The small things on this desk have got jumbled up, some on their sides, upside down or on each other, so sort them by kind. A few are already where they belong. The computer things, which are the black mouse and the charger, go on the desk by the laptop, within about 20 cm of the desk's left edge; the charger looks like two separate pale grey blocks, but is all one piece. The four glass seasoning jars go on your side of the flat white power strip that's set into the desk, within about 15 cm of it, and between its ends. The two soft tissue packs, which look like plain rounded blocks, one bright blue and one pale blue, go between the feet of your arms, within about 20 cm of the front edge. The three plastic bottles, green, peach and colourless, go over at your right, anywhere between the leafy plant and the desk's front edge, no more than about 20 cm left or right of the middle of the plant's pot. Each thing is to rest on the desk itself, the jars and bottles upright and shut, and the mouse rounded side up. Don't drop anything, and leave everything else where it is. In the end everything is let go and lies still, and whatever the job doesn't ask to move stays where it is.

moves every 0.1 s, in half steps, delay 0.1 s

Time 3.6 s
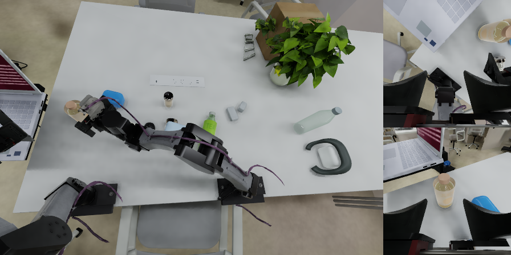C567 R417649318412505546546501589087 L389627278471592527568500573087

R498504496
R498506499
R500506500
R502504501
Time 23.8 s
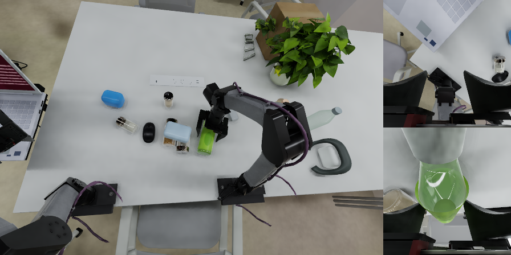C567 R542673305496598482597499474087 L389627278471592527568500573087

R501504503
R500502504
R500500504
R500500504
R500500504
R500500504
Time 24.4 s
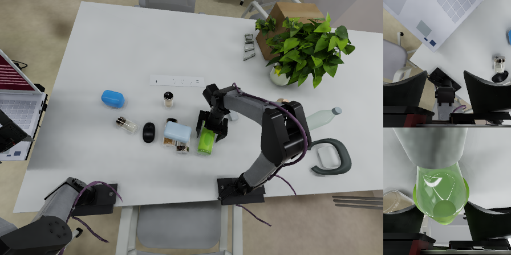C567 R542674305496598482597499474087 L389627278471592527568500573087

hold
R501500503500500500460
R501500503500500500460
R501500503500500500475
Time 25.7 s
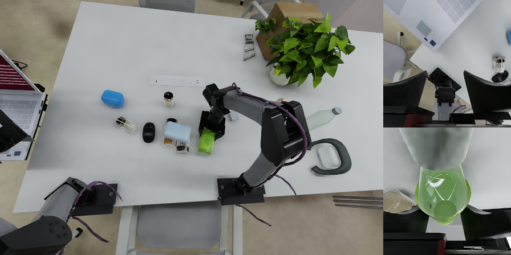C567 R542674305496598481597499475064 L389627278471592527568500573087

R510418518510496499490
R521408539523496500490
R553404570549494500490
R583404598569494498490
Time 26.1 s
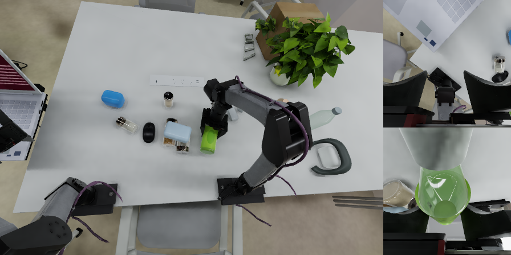C567 R544665306498598481597497477064 L389627278471592527568500573087

R616416593575492490490
R637432571571490480490
R652444547570490475490
R659446540571490473490
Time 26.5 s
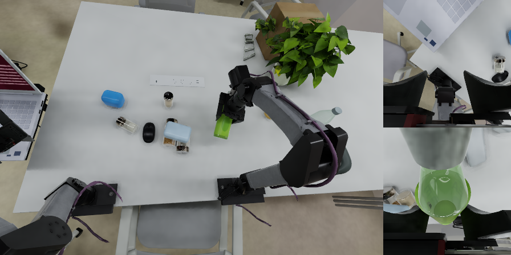C567 R560655322500598520598505478064 L389627278471592527568500573087

R660440533573490473490
R658438522574488471490
R656446503572488471490
R647452490570486475490
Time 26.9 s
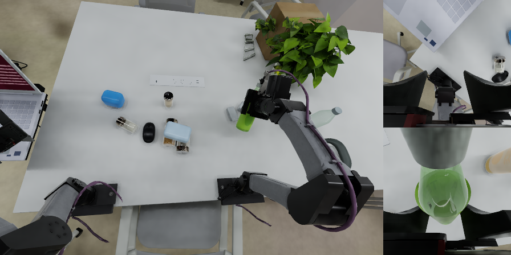C567 R588647331512579560598502478064 L389627278471592527568500573087

R635454475569484477490
R622450467572484479490
R601468459564480481490
R584486456555478483490
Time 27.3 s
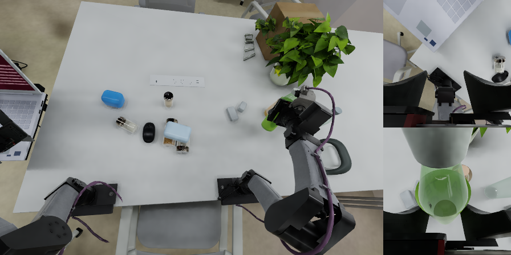C567 R618641328525546585596497473064 L389627278471592527568500573087

R557506458543476491490
R539518460537478502490
R519524469527480505490
R509526475520482505490
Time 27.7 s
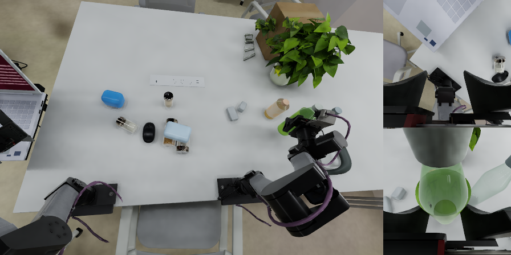C567 R636642321528522594596495473064 L389627278471592527568500573087

R490534486510484511490
R479540492502488515490
R475524499502490513490
R484502499504494505490
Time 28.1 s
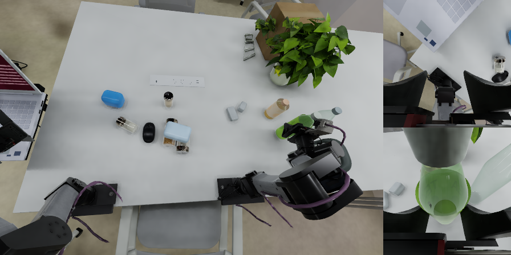C567 R637650318522520595597501478064 L389627278471592527568500573087

R489490498506496501490
R489488498504498500490
R490490496
R490490496
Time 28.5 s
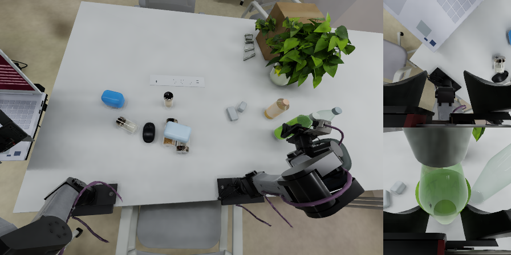C567 R637651319520521596598502479064 L389627278471592527568500573087

R492488497
R496486500
R498486499
R500492500
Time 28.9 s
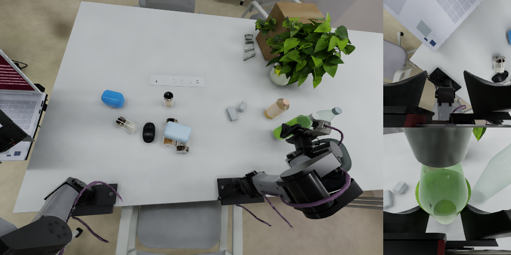C567 R636650318519520596598503479064 L389627278471592527568500573087

hold
hold
hold
R500514500502500497490
R501526503504500493490
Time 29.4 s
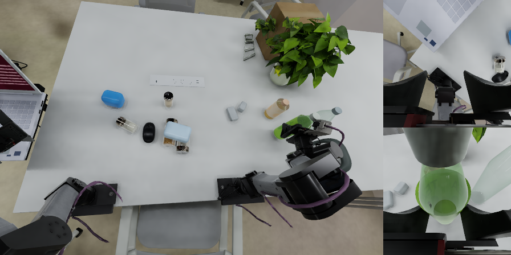C567 R636649318520517596598501480064 L389627278471592527568500573087

R501544503
R497558501495500511490
R497550501494500513490
R497540501494500510490
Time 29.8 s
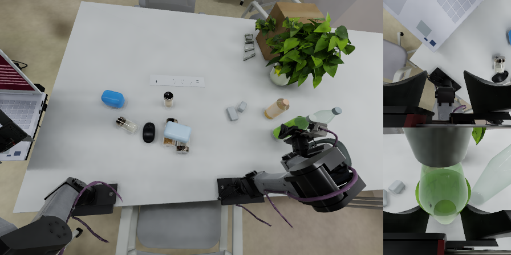C567 R636653319520515597598499480064 L389627278471592527568500573087

R497530501495500509490
R497522501496500507490
R497516501
R497516501
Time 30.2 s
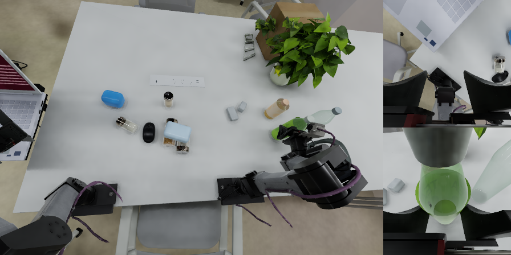C567 R636655319520517597598501480064 L389627278471592527568500573087

R497516501
R497516501
R499514502
R500508500
R501504498
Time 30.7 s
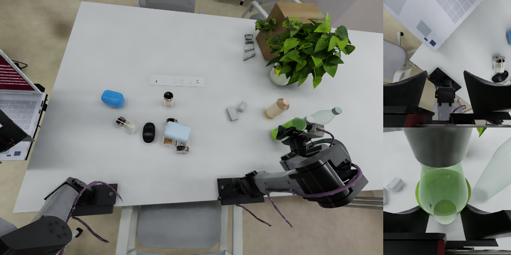C567 R636657318520518596598503480064 L389627278471592527568500573087

R501504498
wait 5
R502502501500500500524
R502502501500502500524
R502502501500502500519
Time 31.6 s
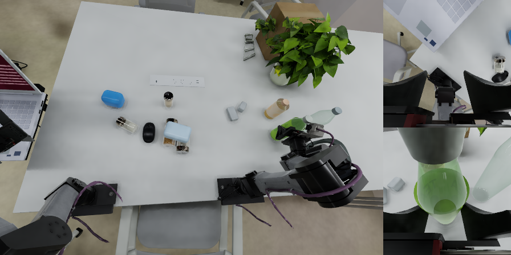C567 R636657318519519596598503480077 L389627278471592527568500573087

R503496499
hold
hold
hold
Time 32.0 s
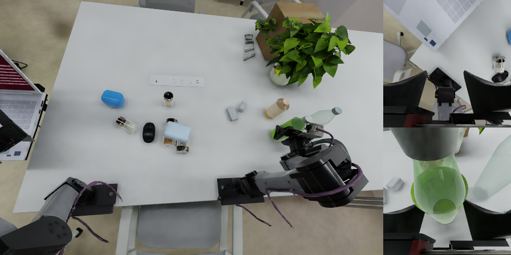C567 R636658318520519596598503479087 L389627278471592527568500573087

hold
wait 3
R492498486497498501500
R486498473494496501500
R481490467496496502500
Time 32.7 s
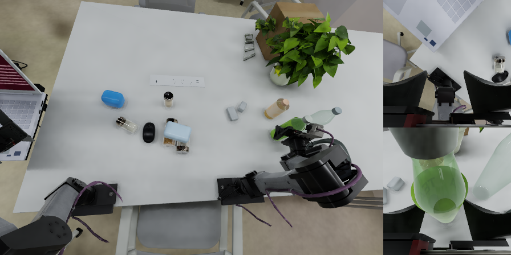C567 R635658317520522596597506478087 L389627278471592527568500573087

R479484466499494497500
R482474465500492496500
R486466466501492494500
R495442466506490487500
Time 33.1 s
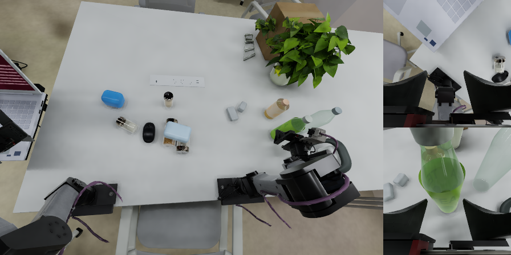C567 R633656311520524595597509477087 L389627278471592527568500573087

R502424466506488483500
R500414458507488481500
R493410451508488476500
R487414449508488476500
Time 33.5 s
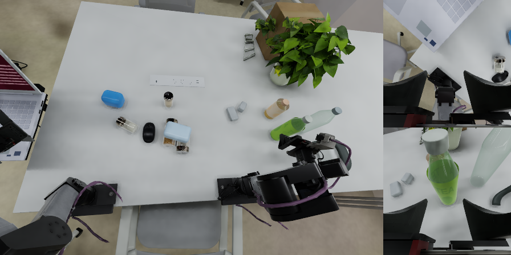C567 R632649303520524595597511477087 L389627278471592527568500573087

R488414455508488472500
R489408468506486471500
R488406478503486472500
R485396491499484471500
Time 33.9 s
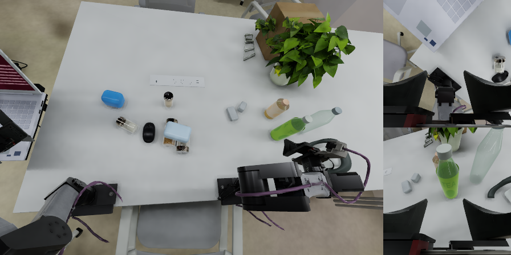C567 R628640294519524595596514477087 L389627278471592527568500573087

R481390500495484474500
R471376517491482480500
R458368533486482489500
R444434560479478492500
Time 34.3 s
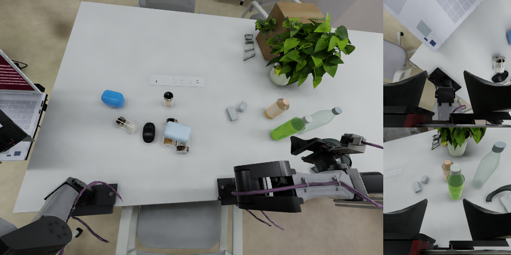C567 R622623295512528595598511484087 L389627278471592527568500573087

R434506577474478496500
R421574578474482505500
R418612572474490512500
R420622565477494511500
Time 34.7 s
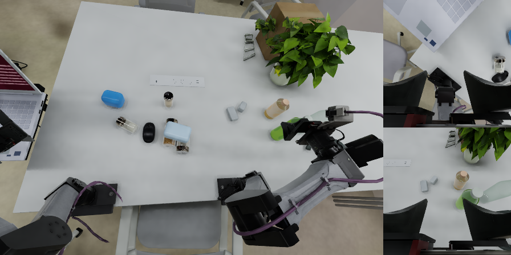C567 R610622309497536593600498504087 L389627278471592527568500573087

R419618563480496509500
R419618563484498507500
R419620563487498506500
R422620558487498506500
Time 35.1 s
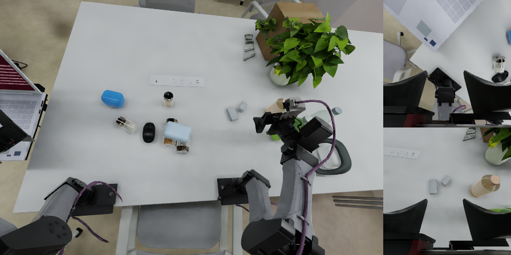C567 R591640324485538591598496519087 L389627278471592527568500573087

R423620551485496505500
R444618529476500504500
R466612509469502504500
R488572500477504502500
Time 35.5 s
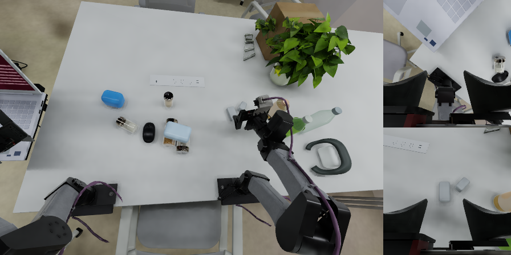C567 R580657331479545587597499524087 L389627278471592527568500573087

R498538496487504502500
R499512497
R497508498
R495508497
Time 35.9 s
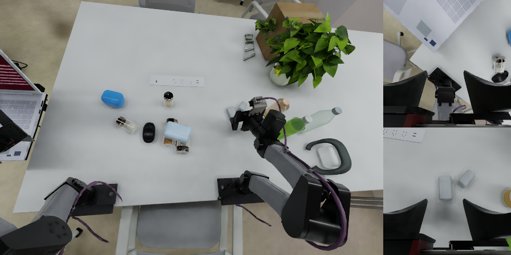C567 R580663331480550584598502522087 L389627278471592527568500573087

R495508497
R497508498
R497506498
hold
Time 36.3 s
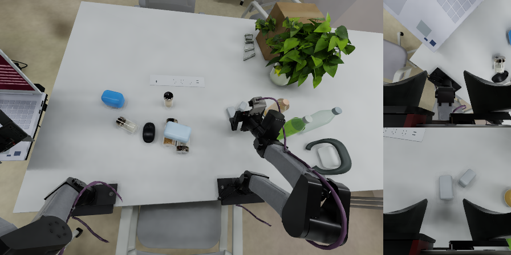C567 R579664331480551584598502522087 L389627278471592527568500573087

hold
hold
hold
R506500525508494498488
R509498550515490495488
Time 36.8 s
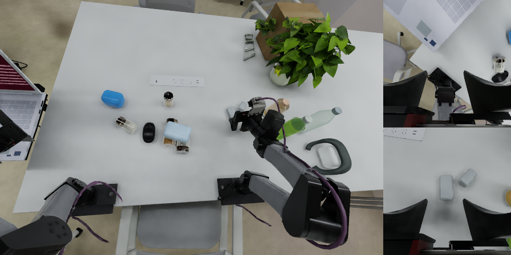C567 R579664331480550584598502522084 L389627278471592527568500573087

R501520548509490496493
R493528545504492498500
R491532537500494500500
R489536529497496501500
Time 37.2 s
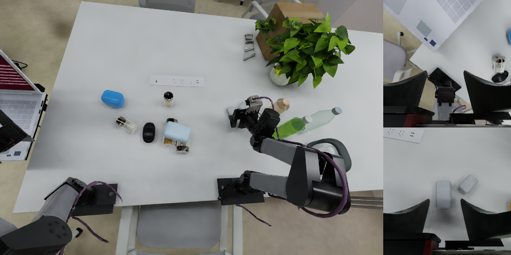C567 R579670337478548585597500525075 L389627278471592527568500573087

R494530522494498501500
R496528514494500501500
R500510514
R500510507
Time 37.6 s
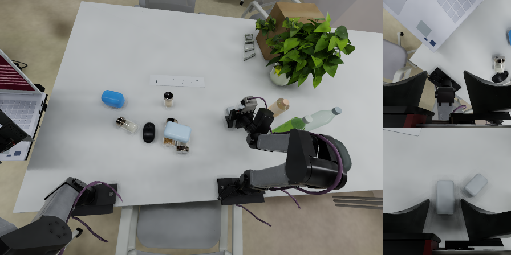C567 R578675339476549584596501527075 L389627278471592527568500573087

R501508503
R501508503494500501500
R501508503
R501508503
R500508500
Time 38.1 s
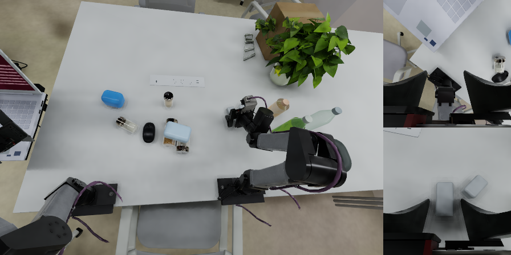C567 R578675340476549584596501527075 L389627278471592527568500573087

R499508497
R500508496
R500508496
R499508494
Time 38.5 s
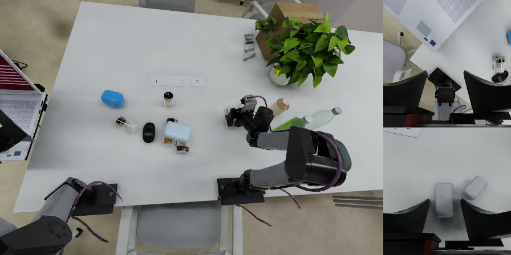C567 R578675341476550583596501527075 L389627278471592527568500573087

R500508496
R500508493
R500508493497500501460
R500508493497500501460
R498508492496500502463
R498508492496500502481
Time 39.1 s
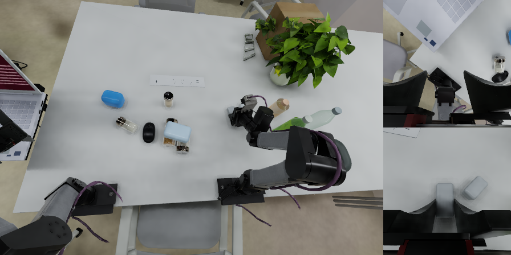C567 R578675341477550584596501526040 L389627278471592527568500573087

R498508492497500501482
R497506493497500501482
R498508492
R498508492
R498508492
R498508492
R498508492
R498508492
R498508492
R498508492
R498508492
R498508492
R498508492
R498508492
R498508492
R497500486492500502490 L532482508507496497478
R494492480486500503490 L565464517511492493478
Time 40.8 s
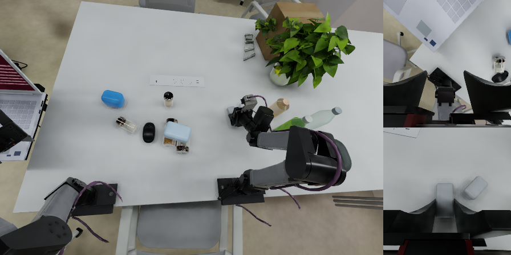C567 R578675341477550583596501526040 L390627278472592527568500573083

R490464482489500503490 L601456534514496485487
R488440485496500500490 L613452549518496483500
R448420496508488491490 L623458564514500478500
R412406509520474482490 L625458572512502477500
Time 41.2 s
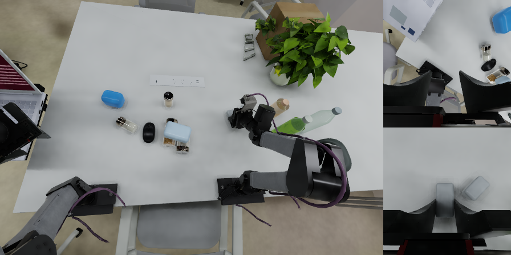C567 R575674334475561575596506527040 L407622283482593531573491568066

R380388522531464480490 L624452581510506476500
R373376530537462478490 L626448581507508474500
R371366533540462478490 L621446586507514474500
R369364529539464479490 L618444590507520474500
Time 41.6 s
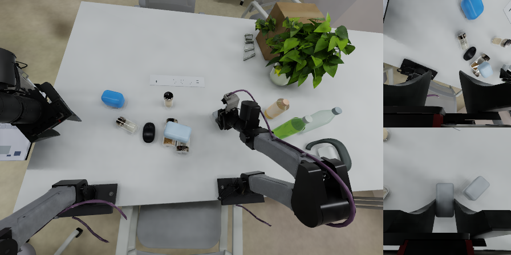C567 R554667330464564568587498549040 L429615296497594535579481559066

R368366527536464480490 L617446600508520472500
R365370525534464483490 L616448609507520469500
R363370523533464485490 L608460621508524472500
R362376518530464486490 L601470629510530473500
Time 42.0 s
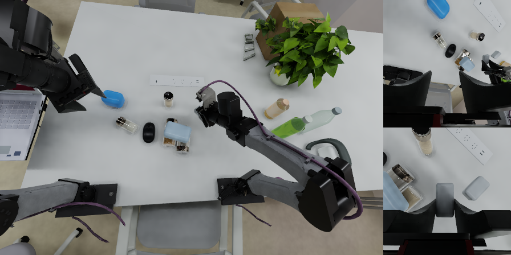C567 R531655328455565561571485569040 L446608314512592537582469549066

R358374513530464490490 L589496623504528474500
R352372514530462493490 L577516611497526475500
R347378511529460495490 L560544586488520481500
R344388509529458495490 L547560569483514485500
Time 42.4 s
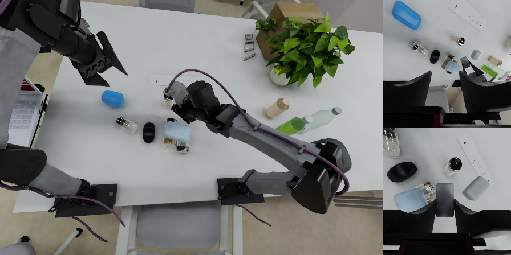C567 R507644325448568552551476582040 L457610335526590535582460541066

R338408503528458496490 L531540538487510490500
R335424501524458499490 L521512520498508492500
R356448500521466501490 L515488507504508493500
R380464503516474505490 L511482505506506494500
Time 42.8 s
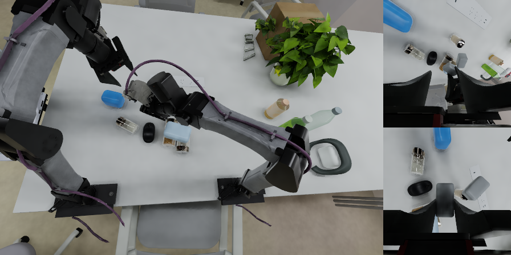C567 R482639323443570542529469591040 L461618341530592526582461542066

R426460509514484508490 L511484505508506495500
R459450512514492511490 L510488504505506496500
R479436515515496514490 L508490503504504498500
R479432515516496517490 L506492501
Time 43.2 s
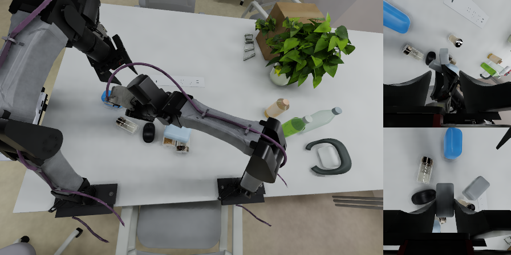C567 R472643322443572538521468592040 L462616342533590528582458540066

R479432515514496516490
R479434515514496516490
R483440513512496515490
R491458506508498510490
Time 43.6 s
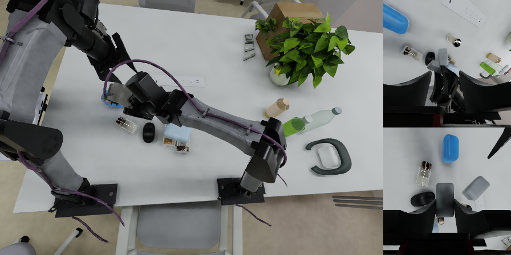C567 R470639323440569540521466592040 L462616342533590528582458539066

R499470502506500506490
R499472502504500505490
R500474500504500505490
R500480500
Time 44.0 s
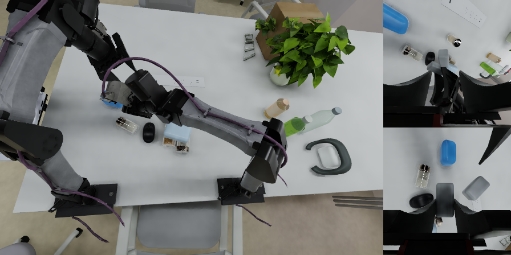C567 R470637324438567541521464591040 L462616342533590528582458539066

R501490498
hold
R500506500
R500506500
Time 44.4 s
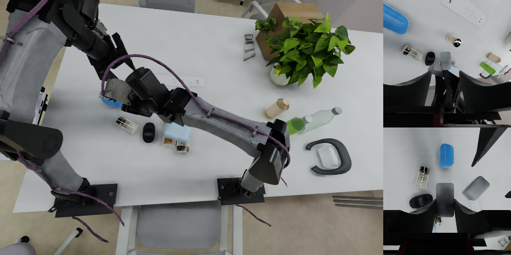C567 R470634324437566541521464591040 L462616342533590528582458539066

R500506500
R500506500
R500506500
R500506500
R500506500
R500506500
R500506500
R500506500 L514540504
R500506500 L530580509497498501500
R500506500 L533586497492498502500
R500506500 L529558487494500501500
R500506500 L517522492
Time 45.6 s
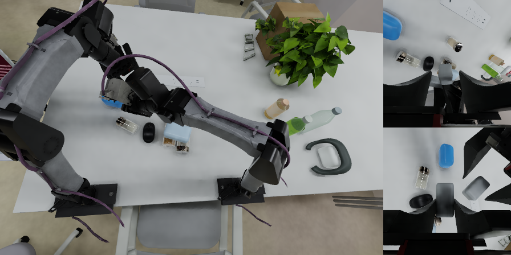C567 R470634324437566541521464591040 L467627345534590527582458539066

R500506500 L506508490
R500506500 L500498488
R500504500 L499496490
R500504500 L497496489
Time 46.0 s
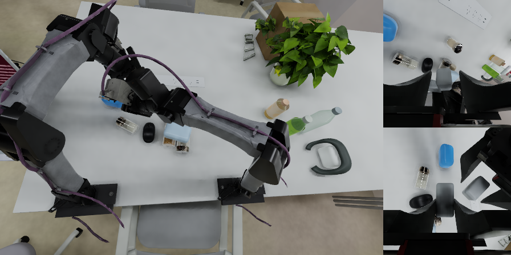C567 R470634324437566541521464591040 L469630345534590527582457538066

R500504500 L497496489
R500504500 L497496489
R500504500 L498492492
R500504500 L499488494
R500504500 L499488497
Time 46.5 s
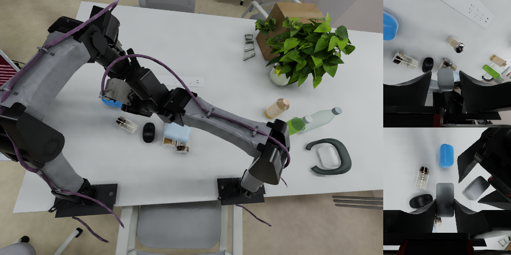C567 R470634324437566541521464591040 L469631344534590526582458539066

L499494497
hold
R500504500
hold
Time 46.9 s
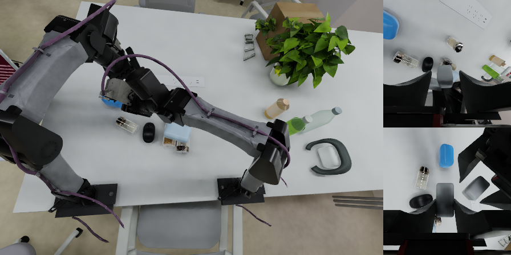C567 R470634324437566541521464591040 L468629343533590528582458539066

hold
L500502500500500500460
L500502500500500500460
L500500500500500500463
L500500500500500500480
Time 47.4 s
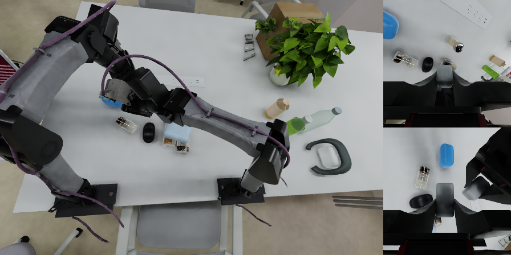C567 R470635324437566541521464591040 L468630343533590527582458539030

L500498500500500500481
L500498500500500500481
L500498500
hold
L502498501
L502500501
R499502497500500500536 L500498500
R499504497498500499536 L500498500
